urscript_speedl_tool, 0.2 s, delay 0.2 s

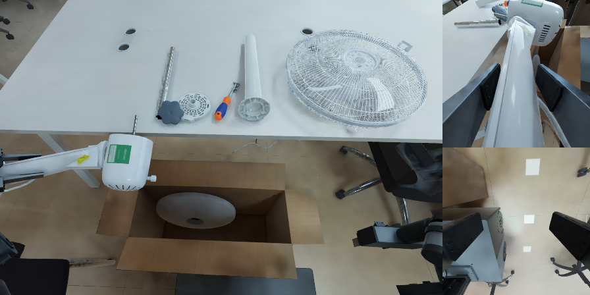R 493 804 92, 0 100 -1, 100 0 -6, 86. L -491 508 246, 72 57 40, 33 22 -92, 44. Camera 1331, -1 86 51, 100 1 0

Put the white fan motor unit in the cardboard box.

speedl(in_tool([0.000, 0.000, 0.000, 0.00, 0.00, 0.00]), a=5) # right
rq_move(0) # right
speedl(in_tool([-0.005, 0.015, 0.022, -0.10, -0.08, 0.17]), a=5) # left
rq_move(255) # left
